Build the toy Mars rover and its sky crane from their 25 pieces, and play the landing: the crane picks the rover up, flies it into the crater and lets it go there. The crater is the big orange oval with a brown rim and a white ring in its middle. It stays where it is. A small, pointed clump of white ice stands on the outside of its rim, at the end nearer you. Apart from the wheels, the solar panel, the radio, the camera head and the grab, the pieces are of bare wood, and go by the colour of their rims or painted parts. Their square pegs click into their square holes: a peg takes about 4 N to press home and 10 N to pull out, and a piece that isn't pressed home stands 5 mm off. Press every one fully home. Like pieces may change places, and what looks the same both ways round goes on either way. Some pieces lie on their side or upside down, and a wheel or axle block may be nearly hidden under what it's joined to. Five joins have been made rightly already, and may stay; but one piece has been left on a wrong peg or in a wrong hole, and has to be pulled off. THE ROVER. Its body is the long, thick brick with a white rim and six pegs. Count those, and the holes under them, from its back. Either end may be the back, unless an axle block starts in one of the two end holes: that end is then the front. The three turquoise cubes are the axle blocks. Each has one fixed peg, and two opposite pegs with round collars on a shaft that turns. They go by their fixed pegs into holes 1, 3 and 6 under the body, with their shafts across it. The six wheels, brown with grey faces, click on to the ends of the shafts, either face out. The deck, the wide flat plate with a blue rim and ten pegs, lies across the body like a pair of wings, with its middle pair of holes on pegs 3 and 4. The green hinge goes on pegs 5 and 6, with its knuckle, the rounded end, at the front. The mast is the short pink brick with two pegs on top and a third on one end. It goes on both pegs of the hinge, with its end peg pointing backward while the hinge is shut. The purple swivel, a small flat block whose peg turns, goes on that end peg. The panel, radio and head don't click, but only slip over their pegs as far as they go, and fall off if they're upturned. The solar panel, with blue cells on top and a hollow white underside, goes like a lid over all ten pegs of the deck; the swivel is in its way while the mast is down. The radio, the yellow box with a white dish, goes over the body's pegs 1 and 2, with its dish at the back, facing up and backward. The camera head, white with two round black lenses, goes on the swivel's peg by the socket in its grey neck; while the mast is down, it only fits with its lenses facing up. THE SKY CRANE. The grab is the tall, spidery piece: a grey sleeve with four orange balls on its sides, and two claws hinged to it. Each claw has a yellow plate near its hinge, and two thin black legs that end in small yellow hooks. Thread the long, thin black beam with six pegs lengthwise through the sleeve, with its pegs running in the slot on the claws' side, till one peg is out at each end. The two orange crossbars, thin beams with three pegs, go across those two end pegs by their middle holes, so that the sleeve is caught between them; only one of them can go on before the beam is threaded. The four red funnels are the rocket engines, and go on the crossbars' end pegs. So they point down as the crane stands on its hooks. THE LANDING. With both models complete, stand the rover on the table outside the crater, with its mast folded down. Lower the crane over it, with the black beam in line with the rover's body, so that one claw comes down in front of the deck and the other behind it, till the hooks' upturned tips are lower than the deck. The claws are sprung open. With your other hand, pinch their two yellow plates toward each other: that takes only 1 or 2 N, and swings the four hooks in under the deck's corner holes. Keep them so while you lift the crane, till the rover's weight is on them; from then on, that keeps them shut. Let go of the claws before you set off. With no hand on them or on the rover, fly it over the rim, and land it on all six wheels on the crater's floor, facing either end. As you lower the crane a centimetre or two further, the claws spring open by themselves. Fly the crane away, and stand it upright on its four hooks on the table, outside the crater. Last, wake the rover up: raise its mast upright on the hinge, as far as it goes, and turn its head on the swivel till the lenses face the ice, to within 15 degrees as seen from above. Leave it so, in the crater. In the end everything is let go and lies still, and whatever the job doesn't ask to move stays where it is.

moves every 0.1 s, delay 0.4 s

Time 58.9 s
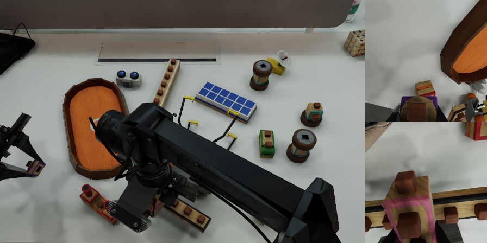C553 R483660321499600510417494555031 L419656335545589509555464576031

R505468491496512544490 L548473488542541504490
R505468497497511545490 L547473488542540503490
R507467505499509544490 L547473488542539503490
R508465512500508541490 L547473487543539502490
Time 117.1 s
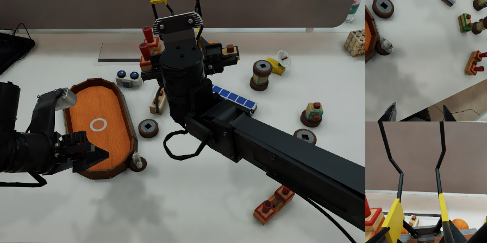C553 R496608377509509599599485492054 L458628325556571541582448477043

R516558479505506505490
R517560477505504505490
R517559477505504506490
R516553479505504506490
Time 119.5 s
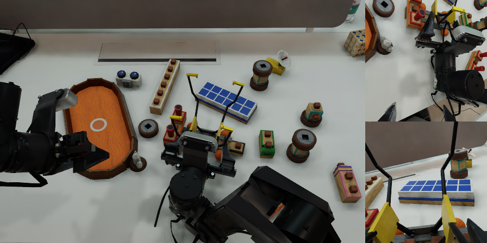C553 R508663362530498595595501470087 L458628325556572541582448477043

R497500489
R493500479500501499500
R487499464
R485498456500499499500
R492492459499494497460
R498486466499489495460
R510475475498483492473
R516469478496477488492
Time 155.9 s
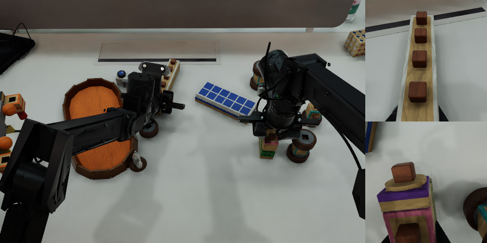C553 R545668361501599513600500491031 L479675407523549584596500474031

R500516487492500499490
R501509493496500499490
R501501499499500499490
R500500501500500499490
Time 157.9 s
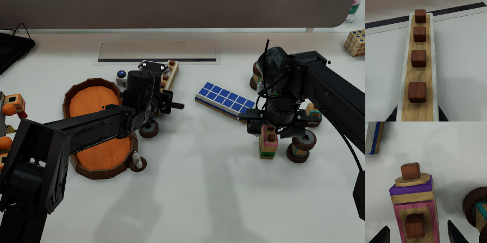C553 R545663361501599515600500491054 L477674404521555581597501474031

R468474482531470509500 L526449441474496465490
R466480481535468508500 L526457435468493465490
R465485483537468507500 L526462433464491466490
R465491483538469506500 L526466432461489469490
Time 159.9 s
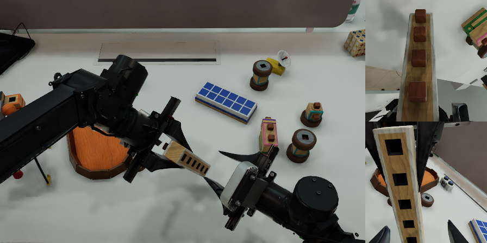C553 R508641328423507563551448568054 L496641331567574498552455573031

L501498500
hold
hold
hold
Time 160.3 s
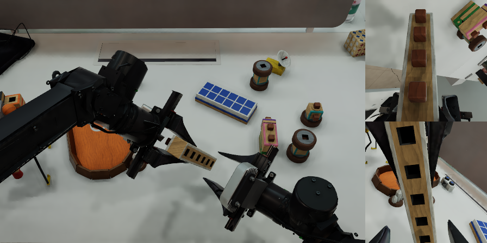C553 R508642328422507563551448569054 L498638332570572500550451571031

hold
R492500507499500502500
R484500514
R481499518499500503500
R481499518500501503500
R486500514
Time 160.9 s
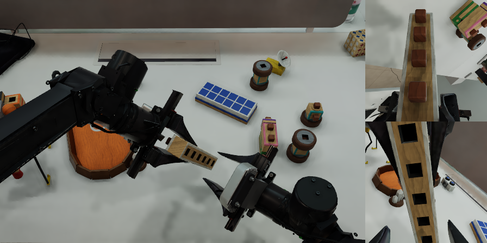C553 R507642329422507562550448569054 L498638332570571500550450571031

R489500510500500502500
R495499506
R498499502
R500498500499501501465
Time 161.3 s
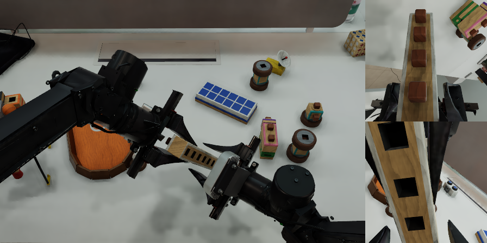C553 R500643334421506562551449570054 L498638332570571500550450571031

R500498500499501501465
R500499500499501501477
R500499500499500501488
R500499501499500501488
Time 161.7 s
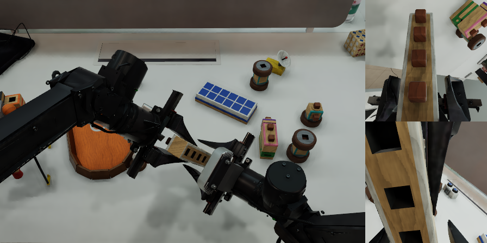C553 R498643336421505562551450570048 L498638332570571500550450571031

R500499500499500501488
hold
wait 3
L500500500500500500524
L501500500500500500524
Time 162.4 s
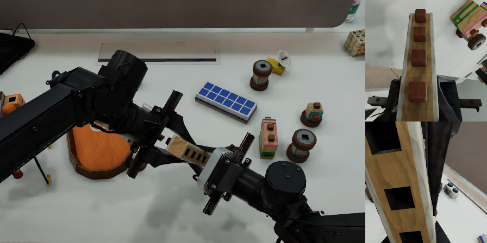C553 R498643336421505562551450570032 L498638332570571500550450571031

L500501500499500500517
R500499501503500498490 L499502499
R500499501503500498490 L490495500
L481488501
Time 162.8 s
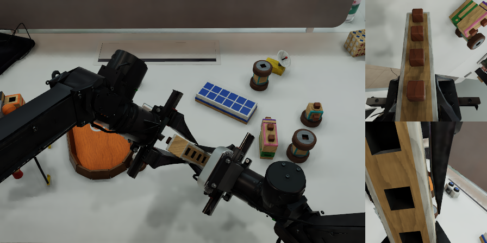C553 R498643336421506562552452571032 L498637332571571500550450570044

R502503498497501495490 L472480499502500501500
R505506497493502490490 L466476497504500502500
R510514494486503482490 L458482492512501504500
R513522492480504475490 L452490489519502507500
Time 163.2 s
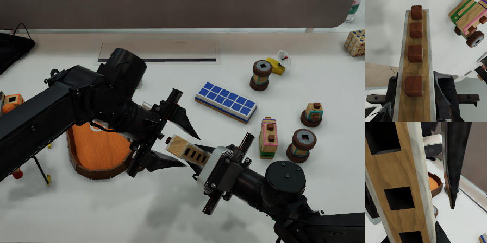C553 R498643336421506562552451570032 L497636332571571500550450570054

R516530489475503469490 L448496489524501510500
R519534486473502467490 L449497491525501511500
R521536483472499465490 L456498494522501510500
R521534482472497465490 L463499495518500510500
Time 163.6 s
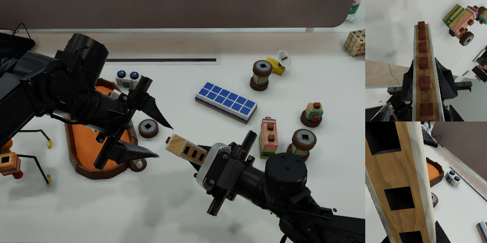C553 R501643335425522563547451573032 L483627331570571508551443565054

R521533481472495465490 L473501498513500508500
R523532479472494465490 L480501499509500507500
R523530478473493467490 L489502501505500504500
R523527479473492468490 L495504501502499503500
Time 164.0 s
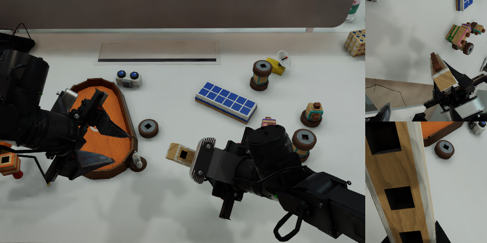C553 R507651333444565551531459586032 L466624326562574528558433547054

R520523480476492473490 L498504502
R518520481480492478490 L498504502
R513524485486494486490 L498503502
R509529489490496491490 L498503502
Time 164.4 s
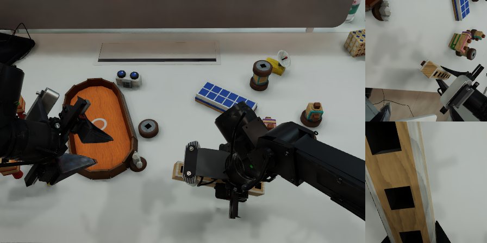C553 R513660329475594524512478597032 L460623325558574535563432539054

R506526491494498495490 L498503502
R504521493496499497490 L499502501
R503512494497499498490
R503507495497499499490
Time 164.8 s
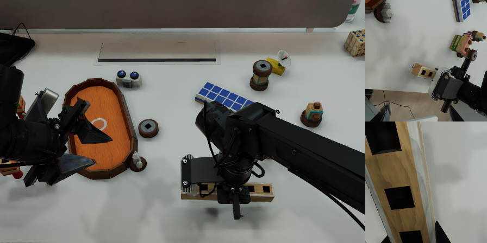C553 R517669326498600504501496600032 L459624325556574536563433539054

R503504494497499499490
R503503493497499498490
R503503493497499498524
R504503493497499498524
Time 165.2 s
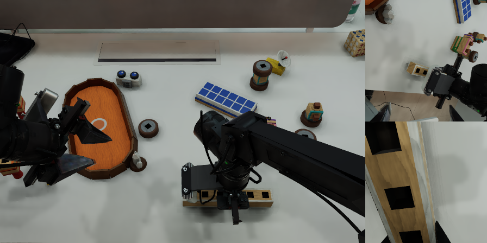C553 R518674325499600503501497600032 L459624325556574536563433539054

R503503494497499499517
R502502495
R501501497
R501501498
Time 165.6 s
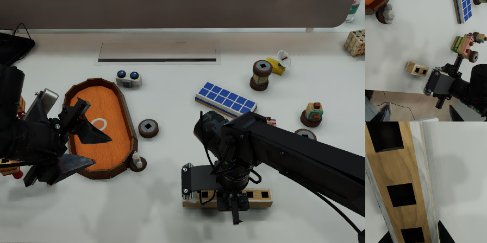C553 R518674325499600503501497600052 L459624326556574536563433540054

hold
hold
hold
hold
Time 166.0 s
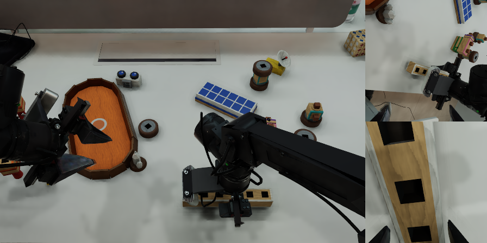C553 R518674324500600501500499600054 L459624326556574536563433540054

hold
R500488500
R500476500
R503464503501504500510
R507459506502507501510
R519462515503516502506
R528468523504523503500
R539470533506533504500
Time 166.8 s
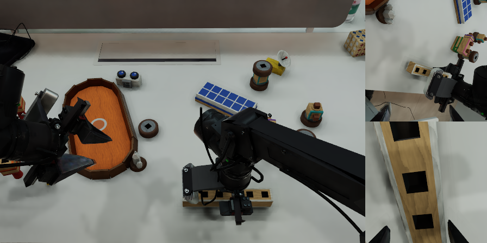C553 R518670324500600500500500600056 L459624326556574536563433540054

R544468539507539505500
R549475545509543507500
R551484547509544507500
R551492549510544507500
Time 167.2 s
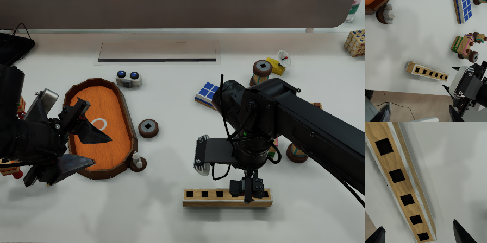C553 R527656332498600504526496597063 L459624326556574536563433540054

R551495552511543508500
R551501552511541508500
R551505552511540508500
R545511547511535507500
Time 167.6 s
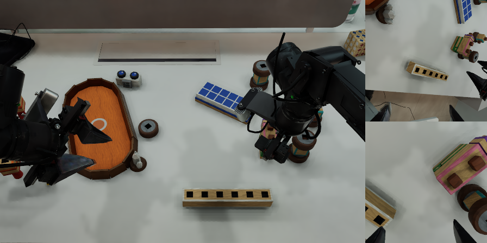C553 R547650349496599516573492568063 L459624326556574536563433540054

R540514542511530507500
R532512535510524506500
R527510531509520505500
R519505525507514503500
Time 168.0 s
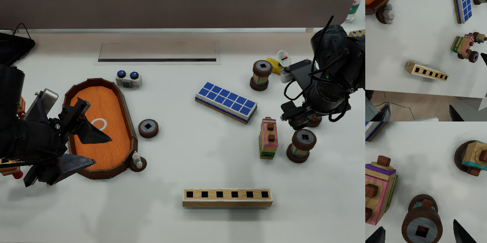C553 R564653365498596526595493530063 L459624326556574536563433540054

R514502520506510502500
R507498512505506501500
R504495508504503500500
R502495506503502500500
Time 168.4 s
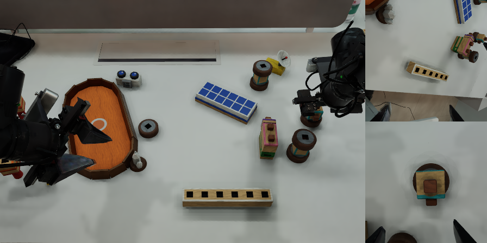C553 R575660376501594534600498501063 L459624326556574536563433540054

R501495505
R501495505
R501496504
R501496504
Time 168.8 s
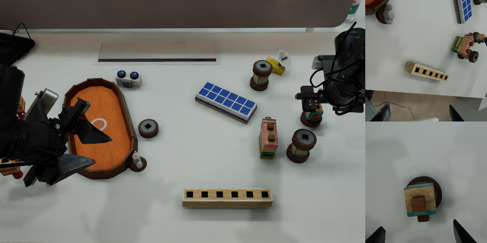C553 R578661378502593536600500495063 L459624326556574536563433540054

R501497503
R501498501
hold
hold
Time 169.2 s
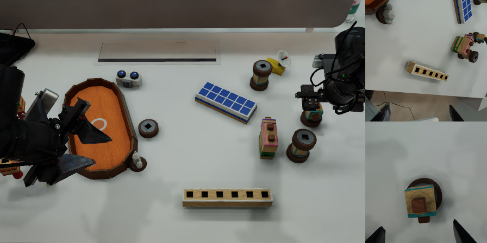C553 R578660379502593537600500495063 L459624326556574536563433540054

hold
hold
R501510503
R501520507
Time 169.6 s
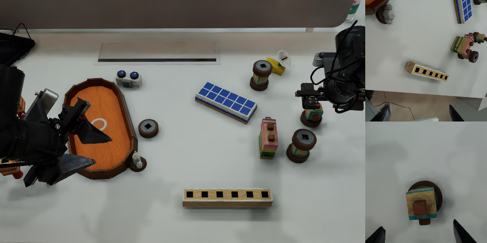C553 R578660380502593538600501494063 L459624326556574536563433540054

R501526510500499499500
R501529510
R500521509
R500515507
R499508503
R499504501
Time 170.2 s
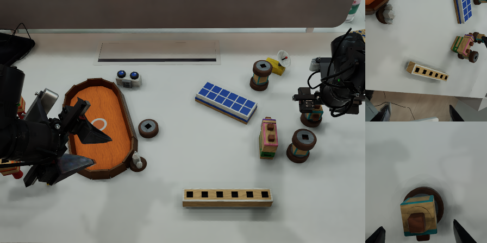C553 R578667382502593538600500494063 L459624326556574536563433540054

R499503500499499499460
R500502500499499499460
R500502500499499499469
R499501500499499500488
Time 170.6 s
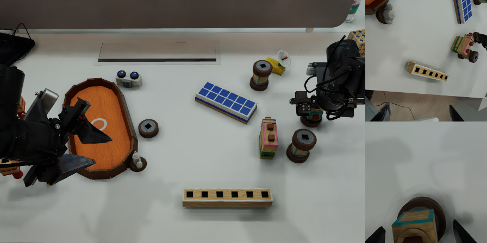C553 R578671384502592538600500494063 L459624326556575536563433540054

R500501500499499500488
R500501500500500500488
hold
hold
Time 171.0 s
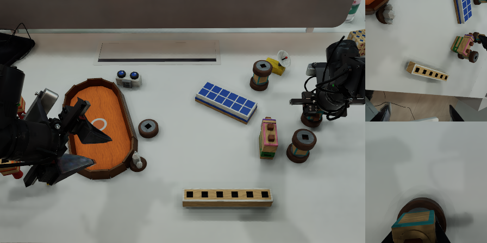C553 R578671384503592538600499495031 L459624326556575536563433540054

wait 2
R500488499 L490496498504501503500
R500475499 L481492495509502506500
R492467500500496500490 L479490494511502508500
R484465502501493500490 L483492495510503507500
R467471502501484500490 L490497497505502505500
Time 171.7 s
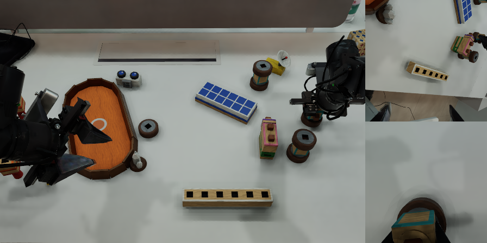C553 R578671384503593538600499495031 L459624325556575537563433539054

R453476503501477499490 L495499498502501503500
R438477504502470498490
R431476504502466498490
R428480496502464498490
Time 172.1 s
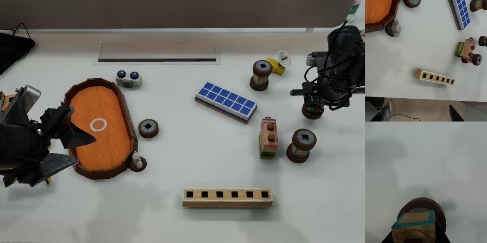C553 R575662385501593538600499500031 L453621324551574544569434531054

R429484488502463498490
R431491477503464498490
R432495470503464498490
R432494467504465499490
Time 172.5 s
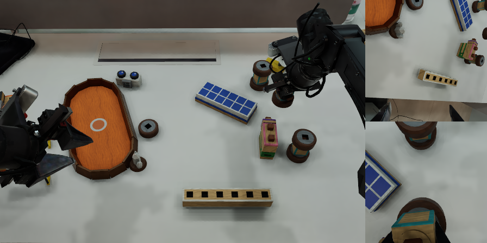C553 R552653386489591539593496536031 L452621324550575544570435530054

R432489468506465500490
R432491466506464500490
R433493465506464501490
R435496462505464501490
